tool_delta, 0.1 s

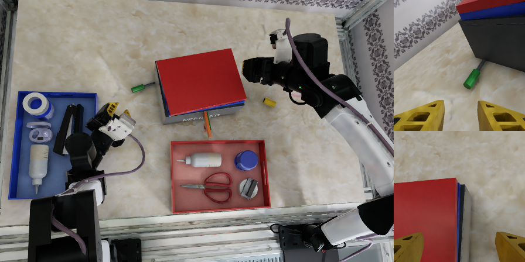R 290 670 341, -35 75 57, 93 23 27, 61. L -67 775 225, 40 25 88, 77 42 -47, 26. Camera 860, 18 96 22, 98 -19 0

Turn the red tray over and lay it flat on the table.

R492471520508479505499 L518499505495513521499
